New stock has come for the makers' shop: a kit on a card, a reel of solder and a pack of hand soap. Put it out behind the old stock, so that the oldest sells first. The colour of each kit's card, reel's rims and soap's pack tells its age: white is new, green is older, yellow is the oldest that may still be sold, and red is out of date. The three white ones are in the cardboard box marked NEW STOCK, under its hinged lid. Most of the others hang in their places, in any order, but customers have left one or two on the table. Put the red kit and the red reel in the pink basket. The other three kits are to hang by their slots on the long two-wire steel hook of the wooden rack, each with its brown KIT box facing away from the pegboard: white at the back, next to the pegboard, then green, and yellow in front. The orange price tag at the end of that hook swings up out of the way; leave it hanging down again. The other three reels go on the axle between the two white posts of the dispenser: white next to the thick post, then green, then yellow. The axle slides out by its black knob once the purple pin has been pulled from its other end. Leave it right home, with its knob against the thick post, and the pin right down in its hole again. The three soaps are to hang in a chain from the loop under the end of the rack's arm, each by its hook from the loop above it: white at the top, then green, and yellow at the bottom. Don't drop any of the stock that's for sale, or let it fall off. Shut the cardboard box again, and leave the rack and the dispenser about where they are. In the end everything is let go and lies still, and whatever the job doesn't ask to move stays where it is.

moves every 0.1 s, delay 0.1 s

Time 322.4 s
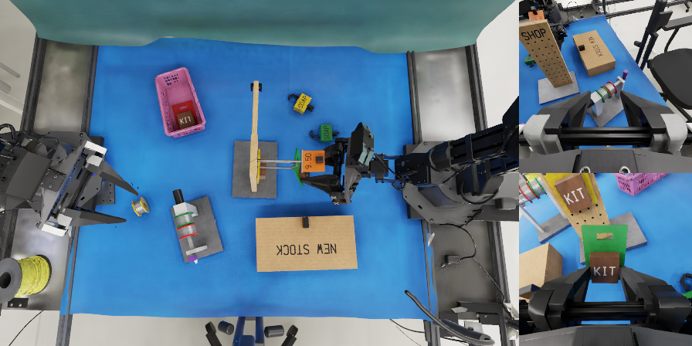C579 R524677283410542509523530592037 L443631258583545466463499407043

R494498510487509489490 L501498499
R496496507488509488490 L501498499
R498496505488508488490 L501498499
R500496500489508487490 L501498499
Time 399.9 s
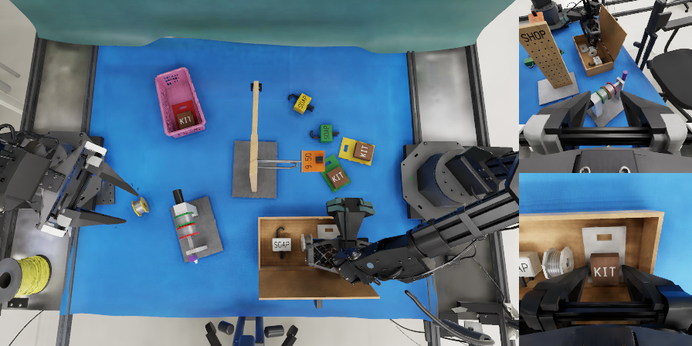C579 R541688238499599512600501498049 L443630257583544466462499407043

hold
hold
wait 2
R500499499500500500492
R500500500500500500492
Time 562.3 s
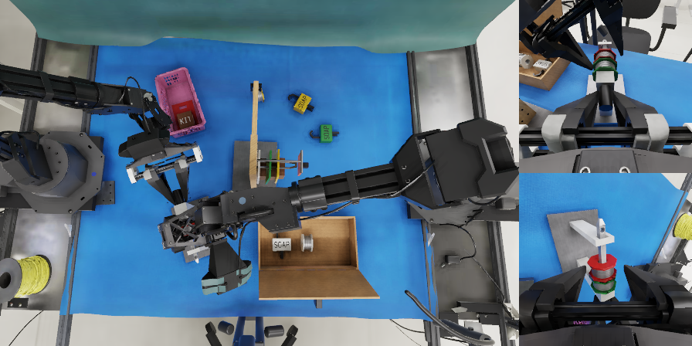C579 R461662247451585483419448474055 L456664263528537411405500470018

R498510501
R499507501
R499504501
R500504501
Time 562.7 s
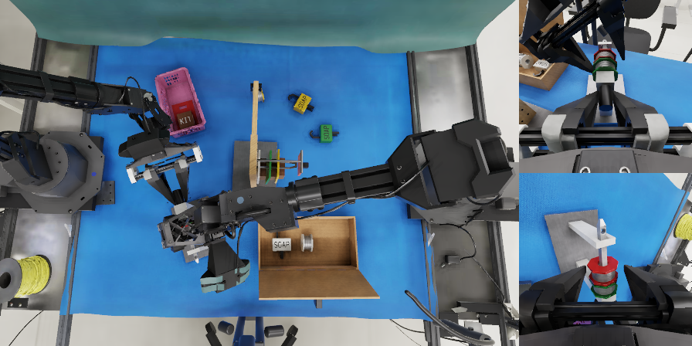C579 R460664247451585483418448475055 L456664263528537411405500470018

R501505500
R501505501
R502506500
R503506500
R502505501
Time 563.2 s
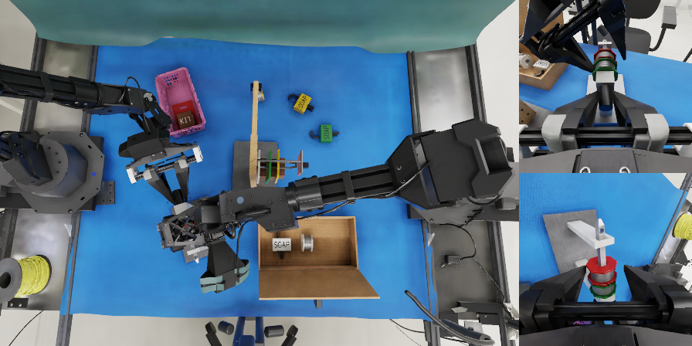C579 R460664247450585482419447475055 L456664263528537411405500470018

R503506500
R502506501
R503506501
R503506501
R503506501
R503506501
R503505500
R503506501
R503506501
R503506502
R503505501
R503505500
R502505501
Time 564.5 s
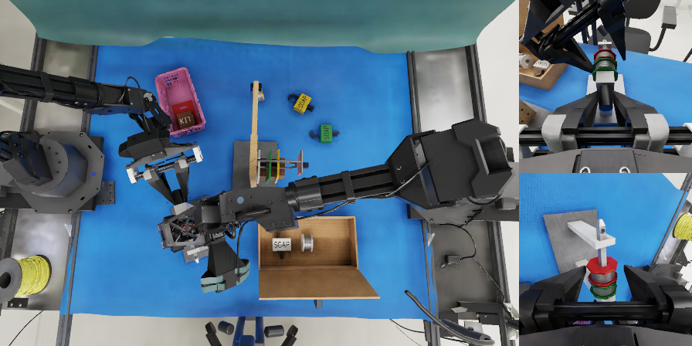C579 R460664247451585482419448474055 L456664263528537411405500470018

R501503500
R501503500
R501503500
R501503501
R501503500
R501502500
R501502500
R501502500
R499503502500500498500
R498503503
R497500503
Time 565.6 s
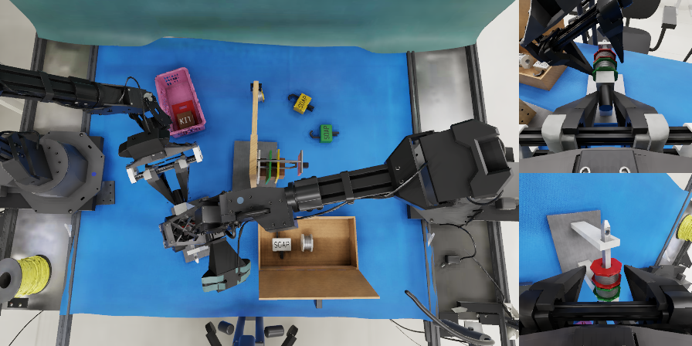C579 R461667248453587483417450474055 L456664263528537411405500470018

R496495501
R497494500
R498495499
R498495499
R498494499
R498494498
R498494499
R498495499
R498494499
R498494498
R498494498
R498494498
R498494499
R498494498
R498494498
R498494499
R498495499
R498495499
R498496500
R499495499
R498495499
R498495499
R499495499
R498495500
R499495499
R498495498
R498495499
R499495499
R496491499
R494489498
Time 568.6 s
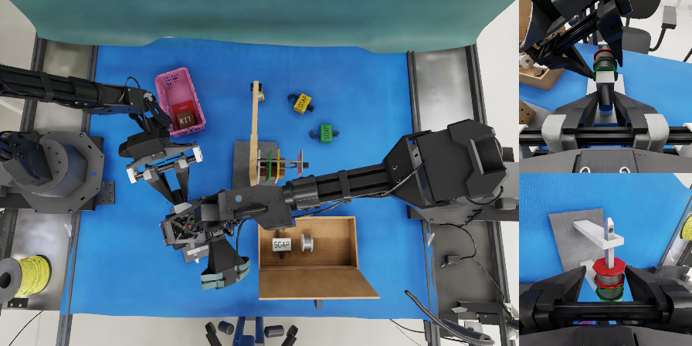C579 R461667248454587483417450474055 L456664263528537411405500470018

R494489499
R496494499
R499499500
R501502500
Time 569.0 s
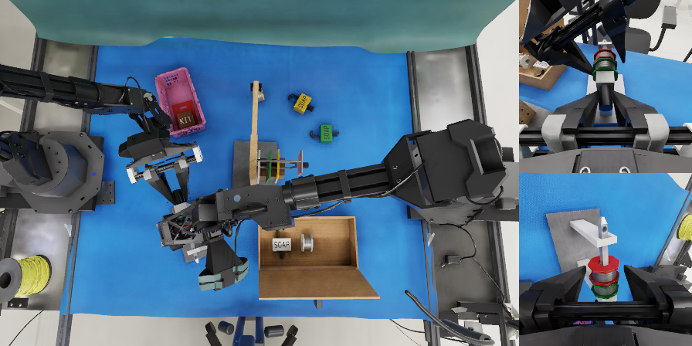C579 R460665248453586482417450474055 L456664263528537411405500470018

R501504501
R502503501
hold
hold
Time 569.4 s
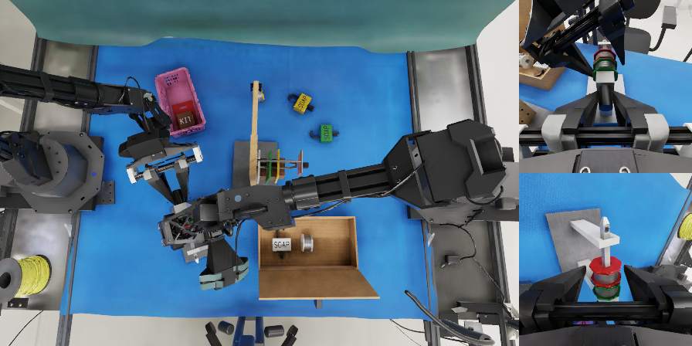C579 R460666248453586483418450474055 L456664263528537411405500470018

hold
R501498499
R500498500
R501498499
R500498500
R500497499
R500497500
R500497500
R500497500
R500497499
R500497500
R500497500
R500497500
R500497500
R500497500
R500497500
R500497500
R500497500
hold
R500498499
R500498500
R500498500
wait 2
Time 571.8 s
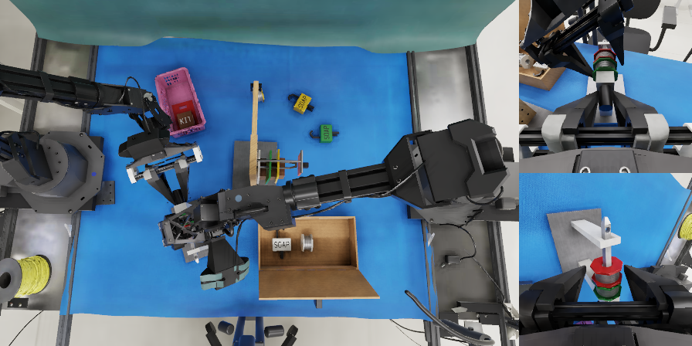C579 R460666248453586483418450474055 L456664263528536411405500470018

R498495499
R497493499500499501500
R497493498
R495493499
R497496498
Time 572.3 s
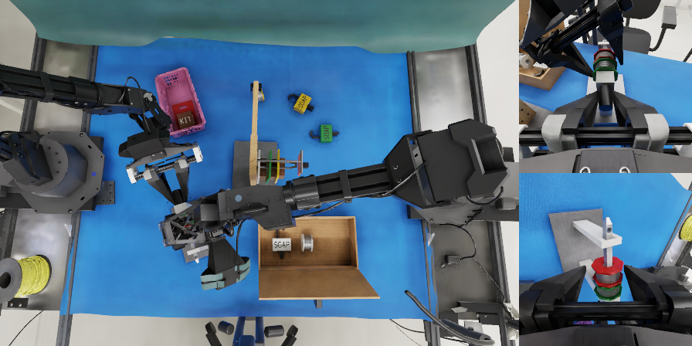C579 R461666248453587482417450473055 L456664263528536411405500470018

R499498500500500501500
R499499500
hold
hold
